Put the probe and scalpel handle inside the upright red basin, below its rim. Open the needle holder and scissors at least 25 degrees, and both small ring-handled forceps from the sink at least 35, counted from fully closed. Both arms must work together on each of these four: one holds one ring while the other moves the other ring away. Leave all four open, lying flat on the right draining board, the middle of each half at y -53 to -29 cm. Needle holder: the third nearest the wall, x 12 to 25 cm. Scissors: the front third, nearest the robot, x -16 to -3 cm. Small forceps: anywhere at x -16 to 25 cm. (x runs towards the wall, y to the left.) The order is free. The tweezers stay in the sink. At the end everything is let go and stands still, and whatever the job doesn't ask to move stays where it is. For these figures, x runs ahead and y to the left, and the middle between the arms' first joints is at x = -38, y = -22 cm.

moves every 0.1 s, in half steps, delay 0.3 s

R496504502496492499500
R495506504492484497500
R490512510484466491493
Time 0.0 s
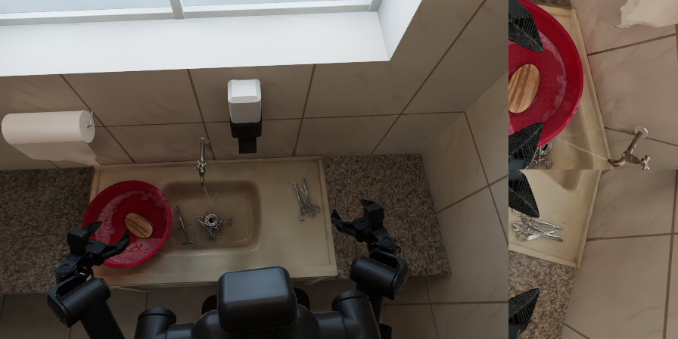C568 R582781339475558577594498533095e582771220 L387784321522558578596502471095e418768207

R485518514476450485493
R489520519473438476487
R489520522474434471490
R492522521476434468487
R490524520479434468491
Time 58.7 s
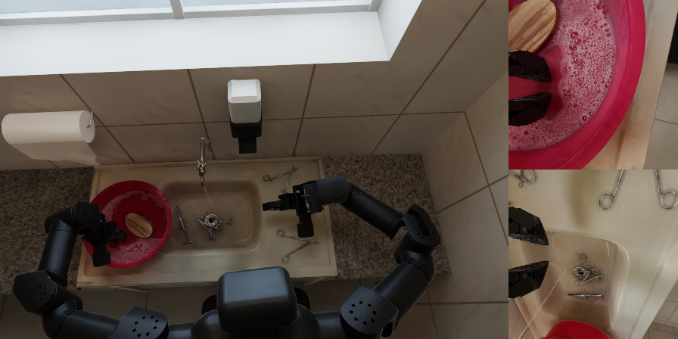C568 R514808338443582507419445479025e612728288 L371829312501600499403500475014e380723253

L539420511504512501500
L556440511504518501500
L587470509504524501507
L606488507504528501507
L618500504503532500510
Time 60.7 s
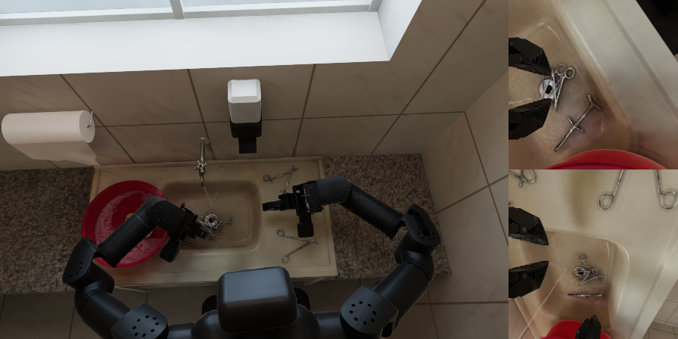C568 R514808338443582507419445479025e612728288 L449827320505599511413499549035e395738268

L516572492
L509562491
L500542497
L501530491
L502514497
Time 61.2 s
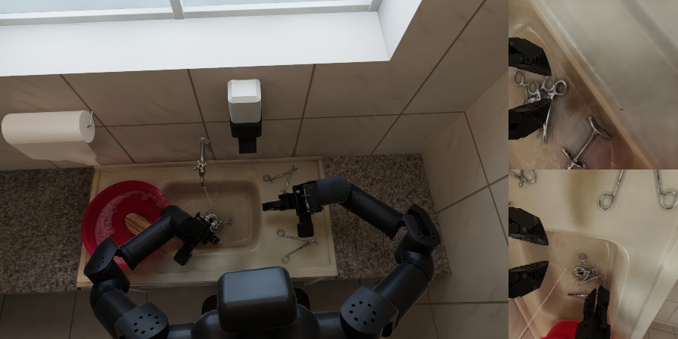C568 R514808338443582507419445479025e612728288 L458849320507599512417499556035e402746269

L502506497
hold
hold
hold
L503506500
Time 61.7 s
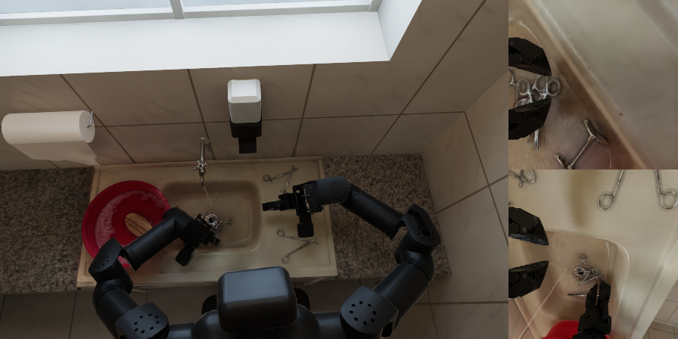C568 R514808338443582507419445479025e612728288 L457853320507599512417499556035e404748269

L502510501
L502512501
L502512501
L502510501
L503506500
L503508500498502499500
L503510500
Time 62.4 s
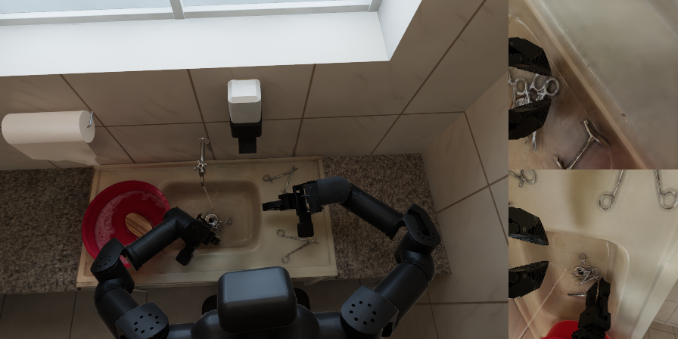C568 R514808338443582507419445479025e612728288 L457856320507599512417499556035e405748270

L499510502
L500508503
L502506501
L503506500
L502506501
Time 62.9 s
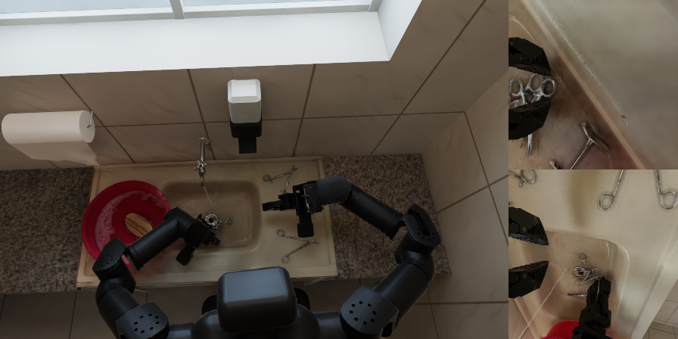C568 R514808338443582507419445479025e612728288 L458858320508599511417500556035e406749270

L501508498
L501508498
L501508498
L500500500
hold
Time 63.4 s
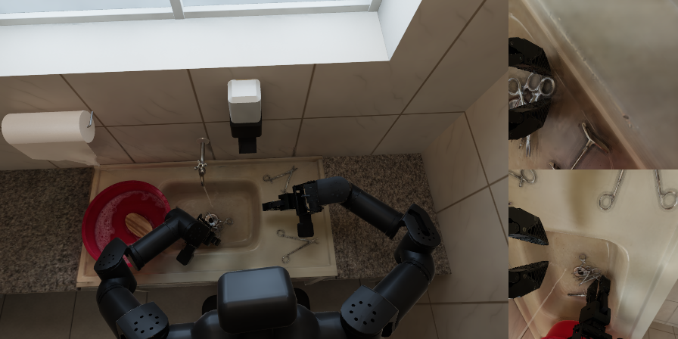C568 R514808338443582507419445479025e612728288 L458859321508599511417500556035e406749270

L500498500
hold
L500498500
L501494498
L501494498500500500463
L499496502500500500463
L496498502500500500473
L498498503500500500474
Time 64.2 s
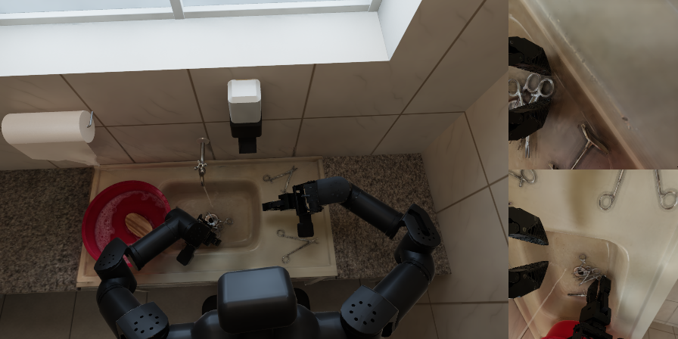C568 R514808338443582507419445479025e612728288 L458859320508599511418500557032e406749270

L498492503500500500474
L498486503500500500474
R501500496502492497500 L500470503
R504500491503486492500 L500456503
R506500482506470485500 L519442504503510500490
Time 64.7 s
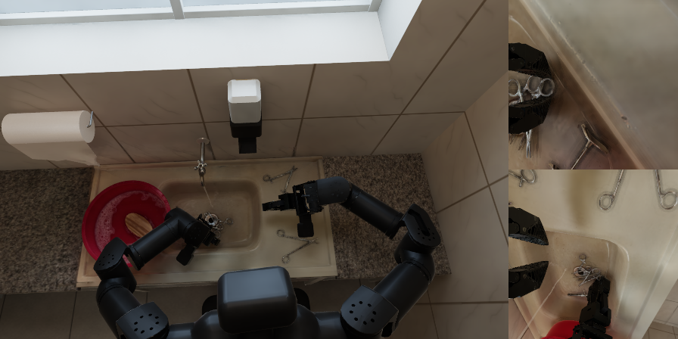C568 R514808338443582507419445479025e612728288 L458858320508599510418501557027e406749270

R509502474509456477500 L533434502503520500490
R507498470515448476506 L562426500501532498490
R508498469519442474506 L576420501501540498490
R508498461522440476507 L592424499501546498490
R505496462524440480500 L593430498503548500490
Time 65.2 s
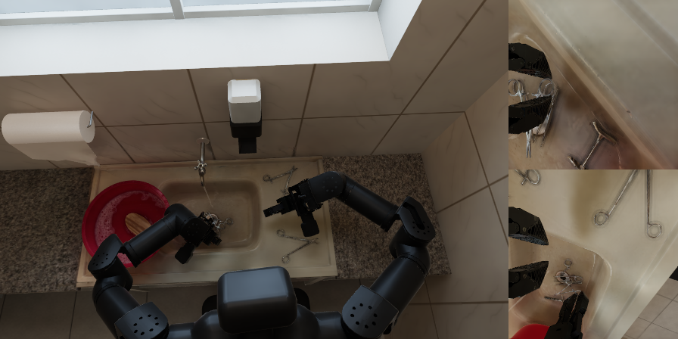C568 R517809333453588498421457456025e608725293 L462846319508599509423500564027e405745273

R508498459526440481505 L600440498503550500490e553448573
R508498459528440485500 L606448497503550500490e563438577
R506500457527440490505 L599458502504550501490
R509502457529444491500 L598466501503548500490
R506516467519462494500 L583476498502540501490
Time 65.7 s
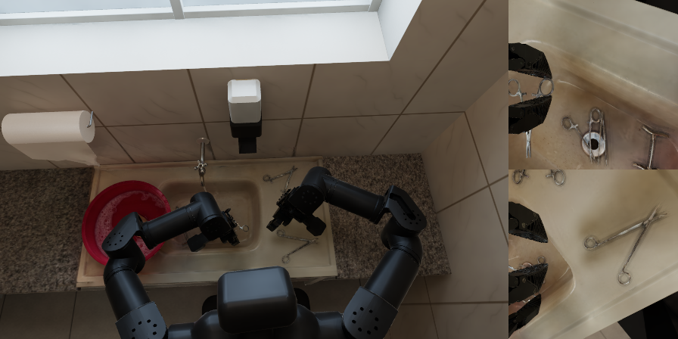C568 R521809324474596499450486415033e602721299 L485830317513599505455502589027e416738287

R502532477508478499500e506494499 L569480500502532501490e564442541
R501532491503492500500e502492501 L543488502502520501490e543448529
R505524494 L521490508503514502490
R499510502 L506496505502506501490
R497506500 L504498501
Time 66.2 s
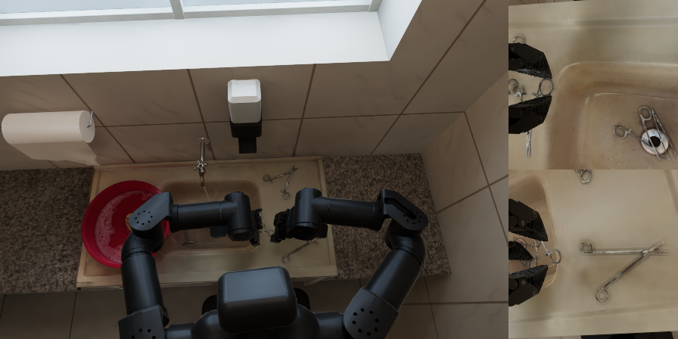C568 R522813317477597508482504402037e603720298 L506823316514599500488501599027e432726299

hold
hold
hold
hold
hold
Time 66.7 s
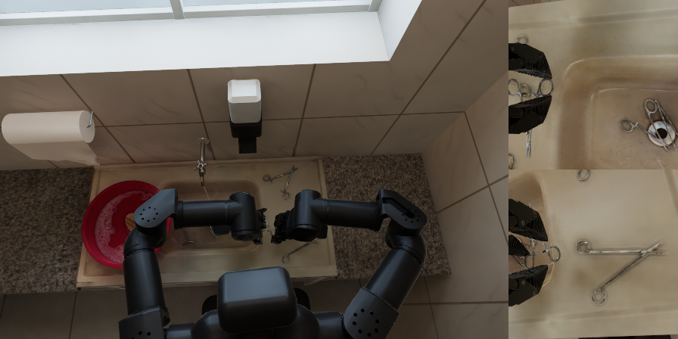C568 R522815318478597508482504402037e603720299 L508822316514599501492500600027e435723301

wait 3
R500504500
R501508498
R502514497
R502520497
R501524498
R500526497
R500518497
R500512497
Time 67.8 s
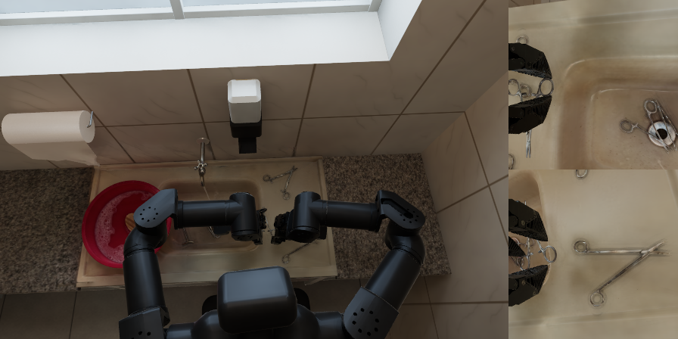C568 R522817318478597509482504402037e603721298 L508822316514599501492500600027e435723301

R498506499500500500463
R498502499500500500463
R498500499500500500472e499490504
R500500500500500500475e499490504
R502500501500498500475
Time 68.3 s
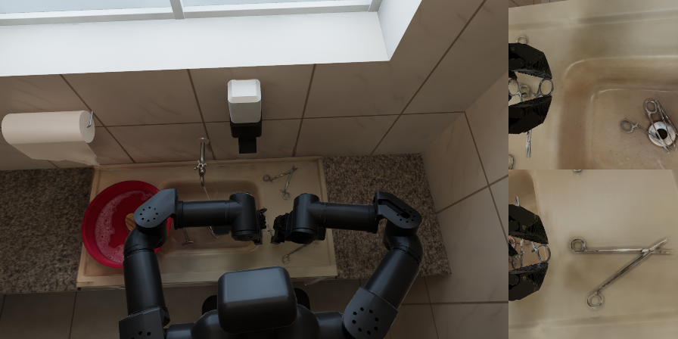C568 R522821318478597508482504402027e602723298 L508822316514599501492500600027e435723301

R500500500500500500475
hold
hold
hold
hold
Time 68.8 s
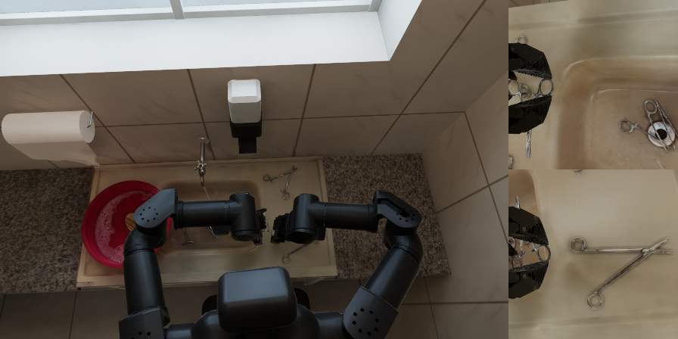C568 R522822317478597508482504402025e602722299 L508823316514599501492500600027e435723301

L495500504500508500490
L489500505500516500490
L480498508502526501490
L474498509502534501490
L472498512503536502490
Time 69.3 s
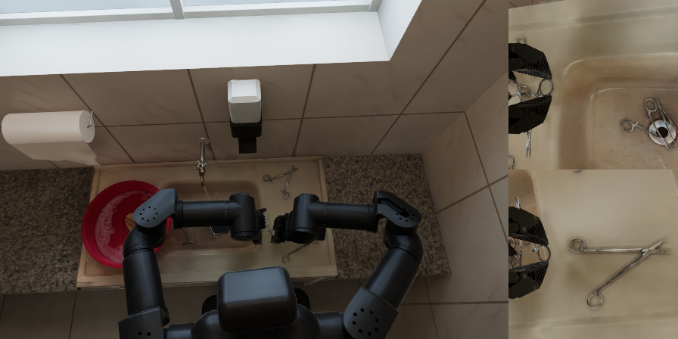C568 R522822317478597508482504402025e602722299 L508823316514599500496500600027e434721301

L473500513503536502490
L474500516503536502490
L476500517503536502490
L479498515502528501490
L483498513502522501490
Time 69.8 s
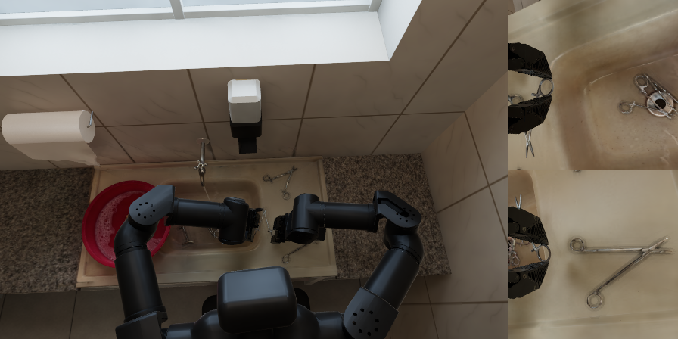C568 R522822317478597508482504402025e602722299 L502823319512599498525499597027e432711302

L491500509502510501490
L498500503e496506499
Le496508499
hold
hold
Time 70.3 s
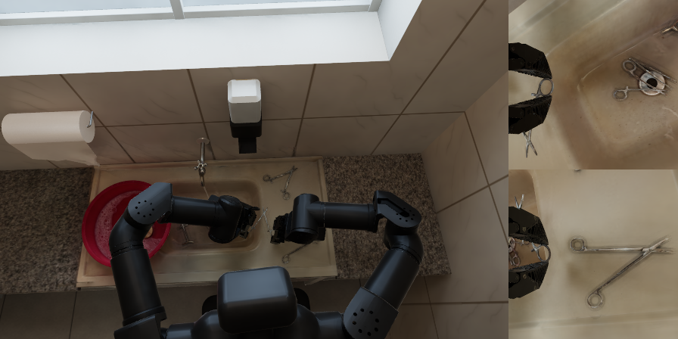C568 R522822317478597508482504402025e602722299 L498823322511599496543499590027e430706302

hold
L499500502500500500516
L499500502500500500516
L499500502500500500514
L498500499500500500507
L498490499
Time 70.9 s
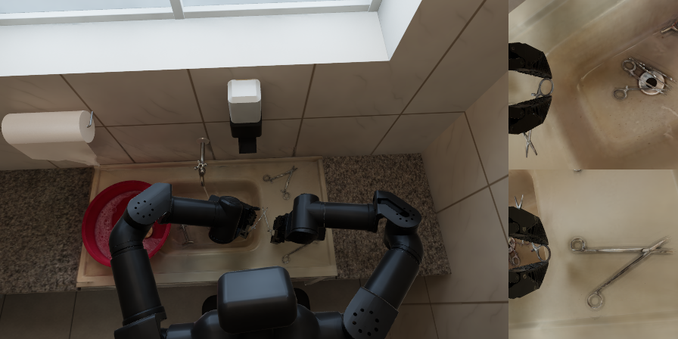C568 R522822317478597508482504402025e602722299 L498822322511599497543498590031e430706302

L497482500
L495460504
L492442504500498500500
R512500504 L475464507500482500500
R523502509 L459496510500466500500e459520485
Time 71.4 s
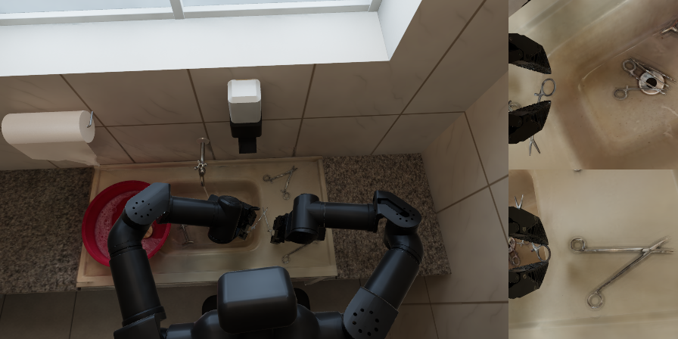C568 R522822317478597508482504402025e602722299 L498820321511599496543499590042e429706302

R552506523499498502490 L435542505498448499500e448558477
R574510531 L427570502497438498500
R601512541500498500490 L417586499496432499500
R607512543499496502490 L419584503497432498500
R615512546 L420584499495434496500
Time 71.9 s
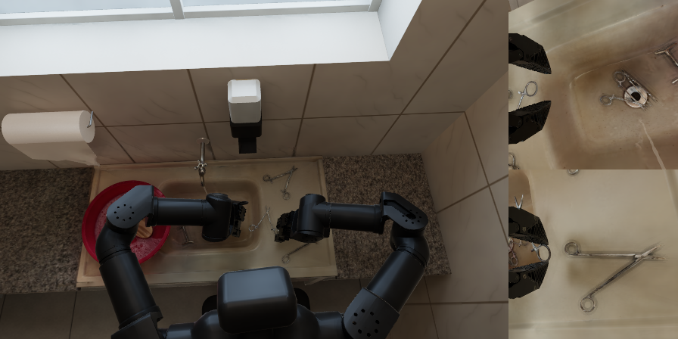C568 R525822319476597506484503401025e605720297 L490817324512599500522497598042e421706299

R617514547498500499490 L418586500497434498500
R613514545497498500490 L435582498496448499500
R613514545 L454578496496462499500
R585528532500502500490 L478570496498480499500
R555540520 L489564495500492500500
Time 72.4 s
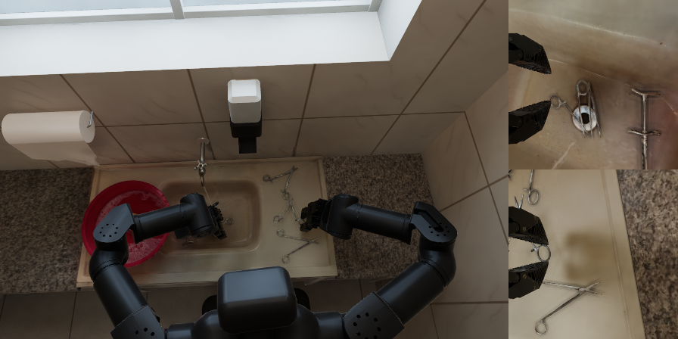C568 R552825330474596503488500401025e619713286 L468839326512599507459499591042e409727288

R525540503 L497546493
R511534495 L501532491
R501522496 L501516496
R502516497 L502506497
R501508498500498500515
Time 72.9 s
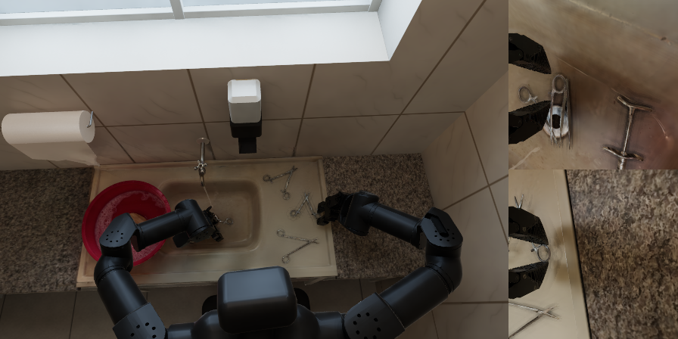C568 R567832337473596503488500401025e622714282 L463853326512599508447499585042e409735284

R501504498500498500515
R501502498498500499513
R501502498498500499506
R501492498
R503484500
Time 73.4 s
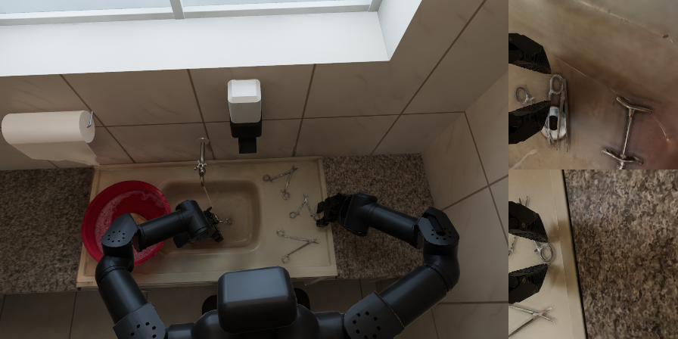C568 R567834336473596503488500401035e621715283 L463855326512599508447499585042e410736284

R504464501
R506450502
R505454506
R504466508
R502482504
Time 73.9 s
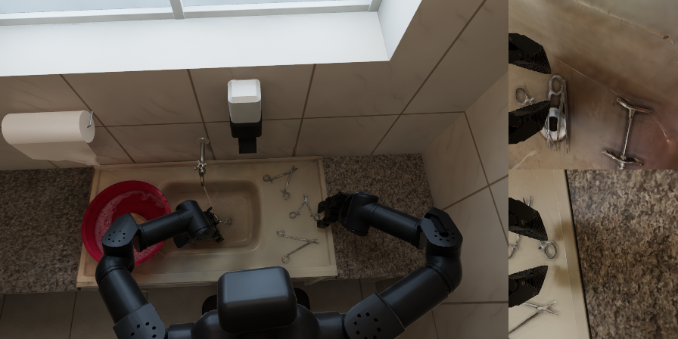C568 R567830335474596502489499401038e622713282 L463855326512599508448500585042e410736284

R502492504
R500498503
hold
hold
hold
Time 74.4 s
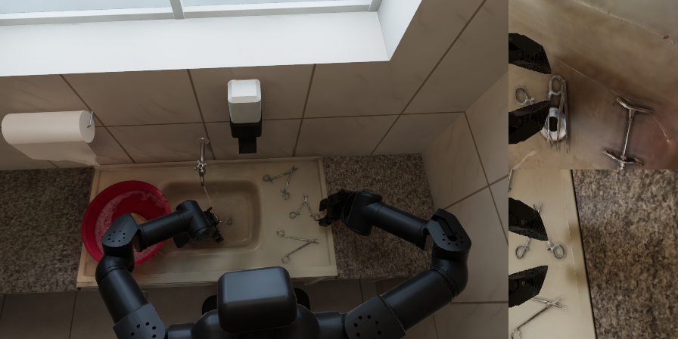C568 R568825336474596502489499401038e624710280 L464855326512599508448500585042e410736284

hold
L500504497
L498508496
L497510493
L497512490
L497512490498498499500
L497508493
L496508495
L498508496
L498508496
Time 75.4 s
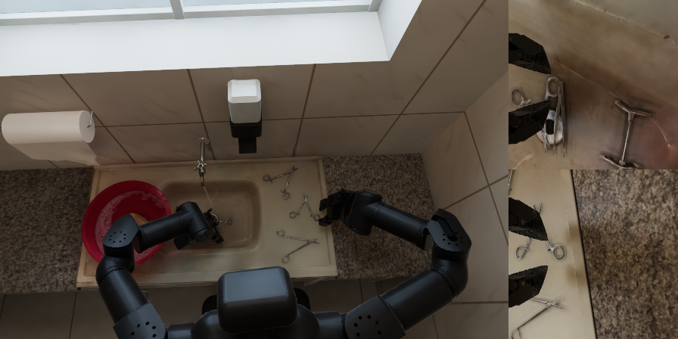C568 R568825336474596502489499401038e624710280 L464857325512599508448500585042e410737284

L498508496
L500508497
L501508496
L501508496
L500508497
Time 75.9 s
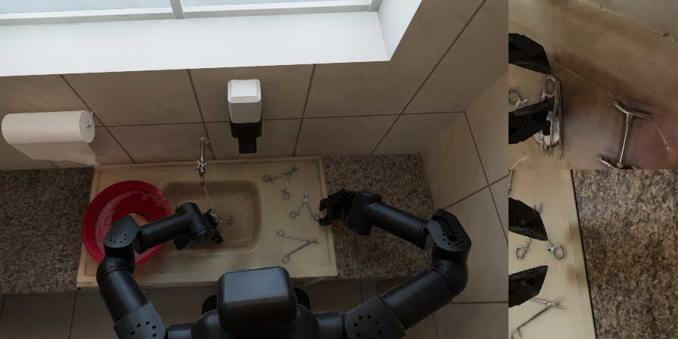C568 R568825336474596502489499401038e624710280 L463858325512599508447500585042e410738284

L500508497
L500506497
L501506496
L500500500
hold
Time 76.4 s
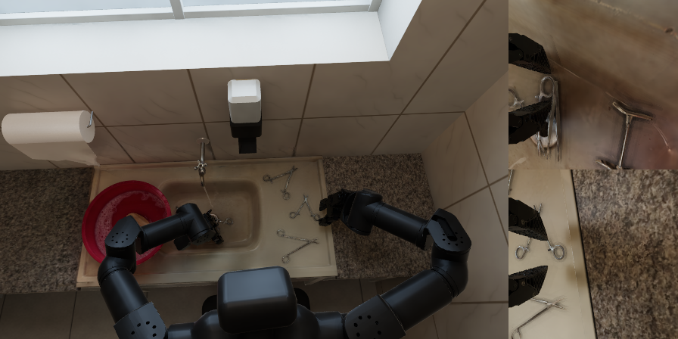C568 R568825336474596502489499401038e624710280 L463860325512599508447500585042e411738284

L500498500
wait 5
L498498499
L498498499500500500460
L500498500500500500460
L498498499500500500467
L499498502500500500469
L499490502500500500469
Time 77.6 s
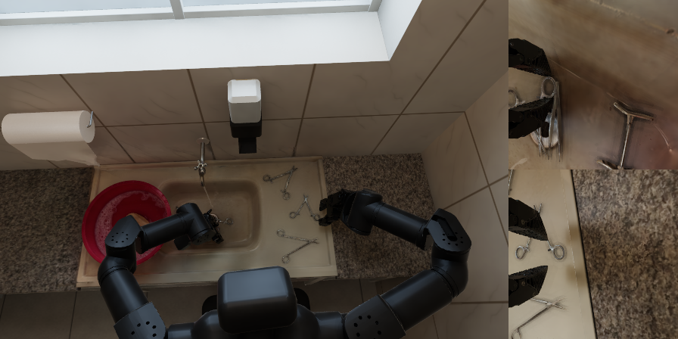C568 R568825336474596502489499401038e624710280 L463859324512599507447501585033e411738284

L499482502502500501469
R489496495500498500500 L500466503
R477492491500496500500 L505452504
R445480480500490500500 L523434499501508498490
R421472470500484500500 L537424492501516498490
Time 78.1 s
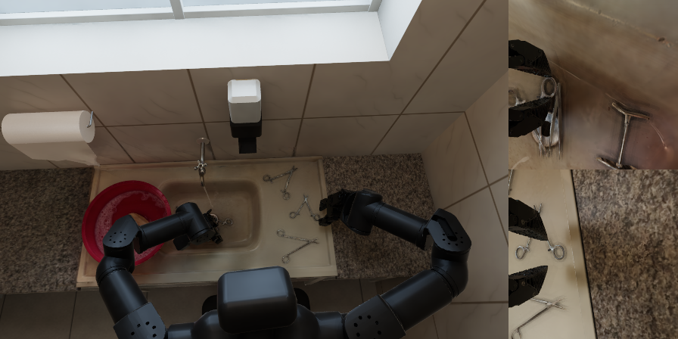C568 R568825336474596502489499401038e624710280 L463857324512599507447500585032e410736284

R396464462500480500500 L561416487501524498490
R392464459501480498500 L572410483503530500490
R386462457501478498500 L590414481504534498490
R388462457501478498500 L596424480503536500490
R389462459501478498500 L601438479501536498490
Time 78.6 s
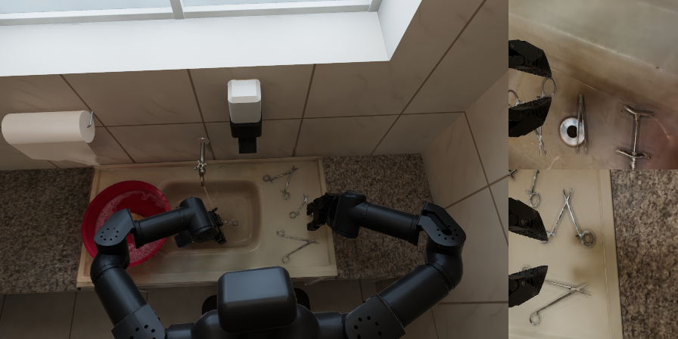C568 R552819329476597500499499400038e620710286 L471840320512599504458501591032e409730287

R392466459500478500500 L606446480501536498490
R419490472500484500500e448518539 L589458483503532500490
R451516482500490500500 L575466488503526500490
R478528486 L546480491502516501490e544470522
R491526491 L530488497502510501490e531472515
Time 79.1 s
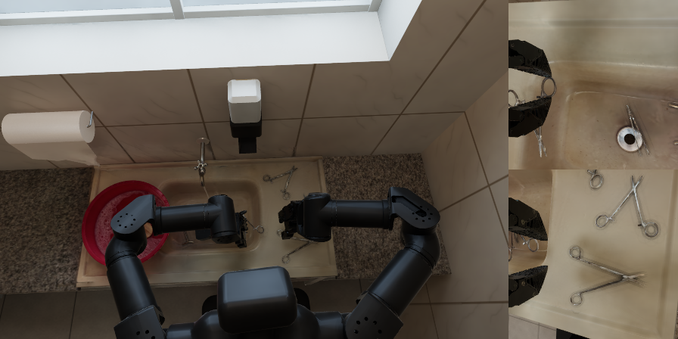C568 R527811320478597496515500401038e607710298 L495824314514599501488501599032e422723296

R499516494 L509496504
R500508493 L505498504
R499504494
R500504497
R500504497
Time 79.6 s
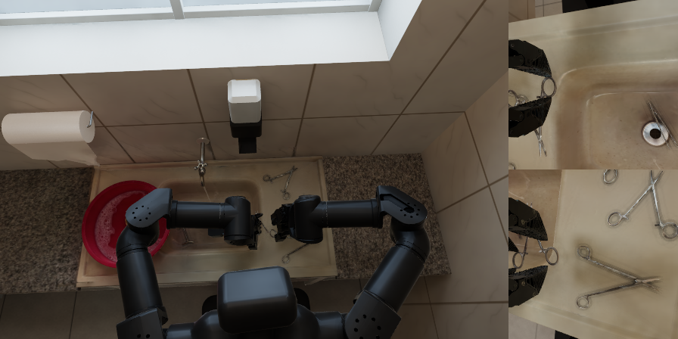C568 R522815318478597496518500402038e603713301 L504820312513599500499500600032e431718301

R501502496
R501502496
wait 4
R498504499
R498506499
R498514496
R497520498
R496524495
R497524498
R498518499
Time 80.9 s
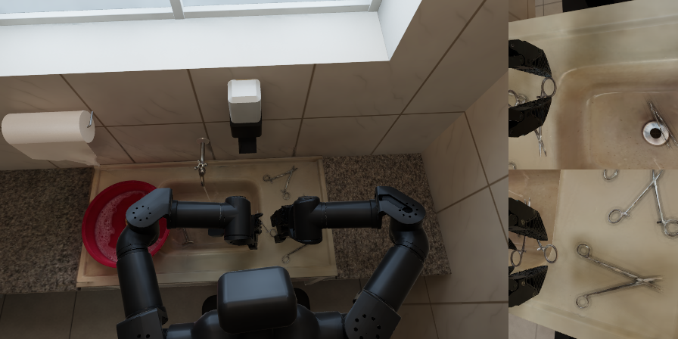C568 R522817317478597495518499402038e602714301 L504820312513599500499500600032e431718301

R499514502
R499506502502500501461
R499502502500500500461
R500500500500500500470
R502500501501500498471
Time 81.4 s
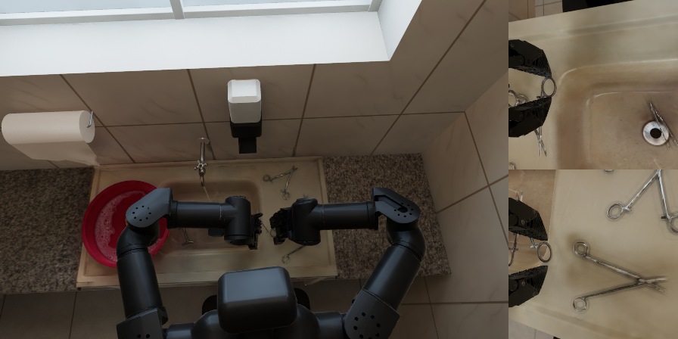C568 R521821317478597495518499402034e601717301 L504820312513599500499500600032e431718301

R502500501501500498471
hold
hold
hold
L492500501500510500490
L483500503498522499490
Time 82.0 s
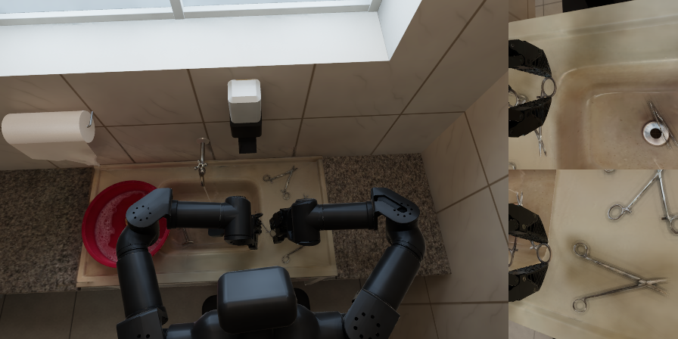C568 R521821317478597496519500402030e601717301 L504820312513599500499500600032e431717301

L474498506500534500490
L467498508500540500490
L470498508500536500490
L475498507499528502490
L486500505500514503490
L494500501
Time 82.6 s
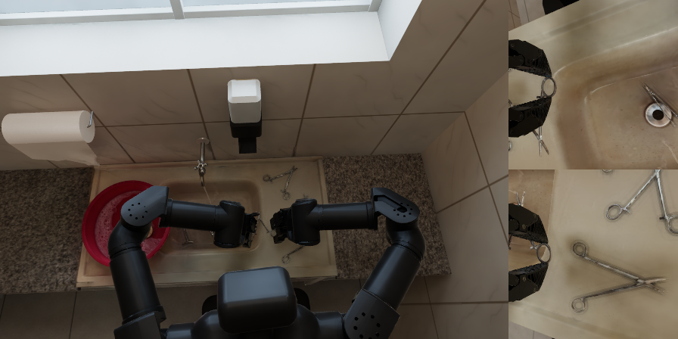C568 R522821317478598496518500402030e601717301 L500820313514599496524500597032e428710301

hold
hold
hold
L498500499500500500514
L498500499500500500512
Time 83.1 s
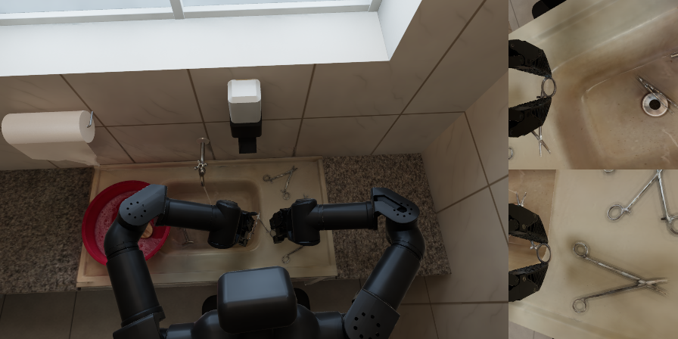C568 R521821317478597496519500402030e601717301 L497820314513599495533501595032e427706301

L498500499500500500511
L498500499500500500505
L498488499
L499478502
L499454504
L499436504
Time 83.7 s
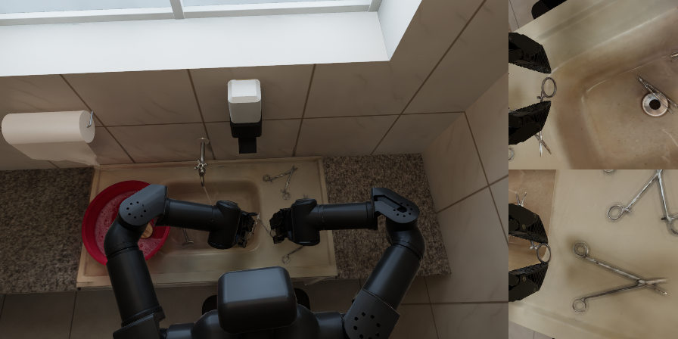C568 R521821317478597496519500402030e601717301 L497820314512599495533500594043e427705301

R500502503500508500490 L501444506
R501502506500518500490 L501460506
R501504516499536502490 L500480500
R502508521499552502490 L502492501
R504512525500562500490
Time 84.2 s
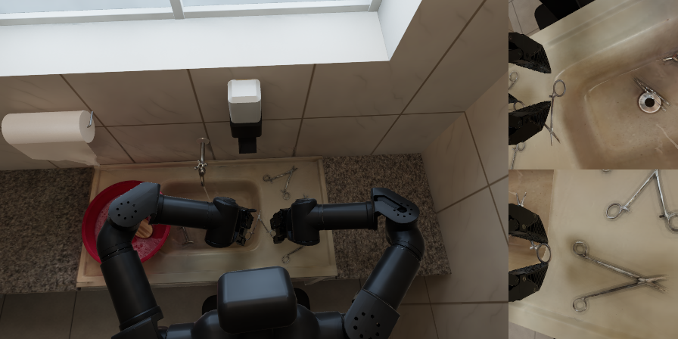C568 R522822317478598497515500401030e601719300 L496809314512599495533501594043e425699301

R501514523499566502490
R498514520498568503490
R502516521496568502490e495542479
R505516521496568502490e500530483
R512516528498568499490
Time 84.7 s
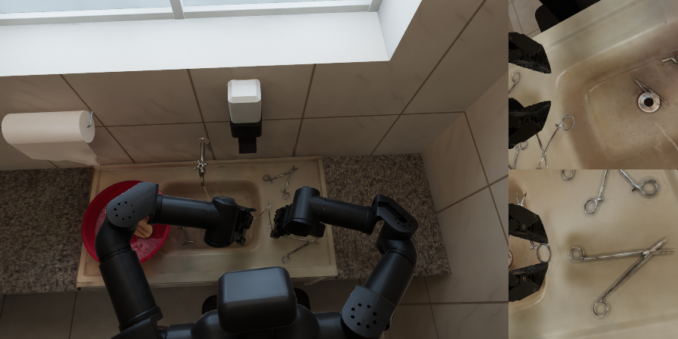C568 R523823324480597509465501406030e601731296 L496807314512599495533500594043e424698300

R510516524498568499490
R511516523498568499490
R507526515497554500490
R506536509497542500490
R503540502498522499490
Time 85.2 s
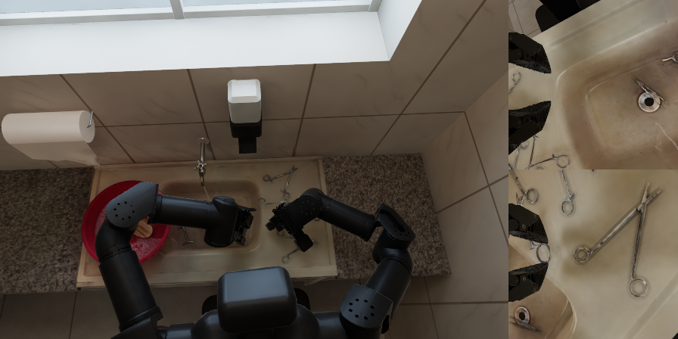C568 R524825330487597519417500444030e600739291 L496807314512599495533500594043e424698300

R500540497498506499490
R498528499
R500516497
R498506499
hold
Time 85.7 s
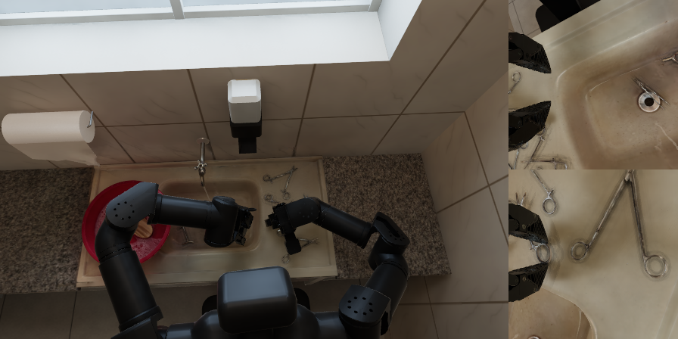C568 R525833333492598520406500466030e599745287 L497807314512599495533500594043e424698300

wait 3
R501502498500500500514
R501500498500500500514
R500500500500500500512
R500500500500500500506
R503490500
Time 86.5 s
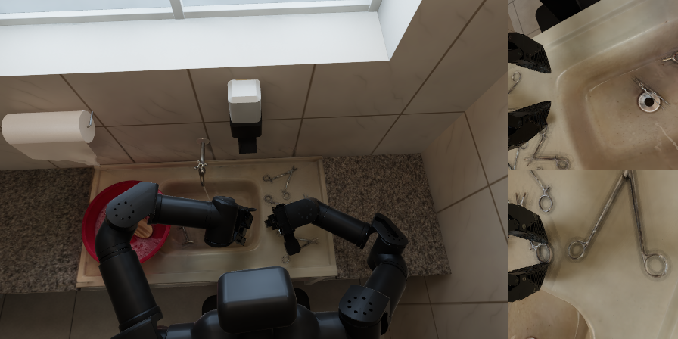C568 R524835332492598520406499466034e598745287 L497807314512599495533500594043e424698300

R503482500
R503456500
R502434501
R500412507
R501402508
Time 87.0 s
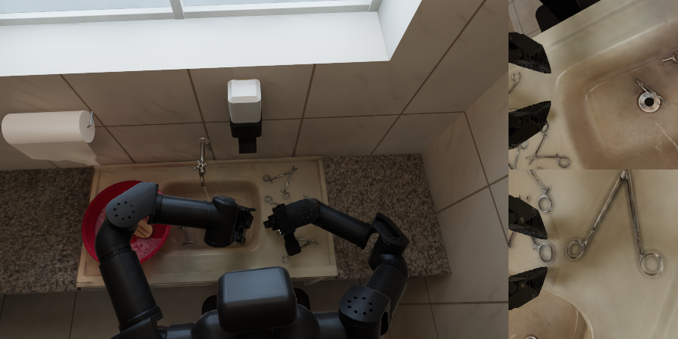C568 R525832331492598519406499466042e599745287 L497807314512599495533500594043e424698300

R500404510
R500414510
R501440508
R500460510
R501480506
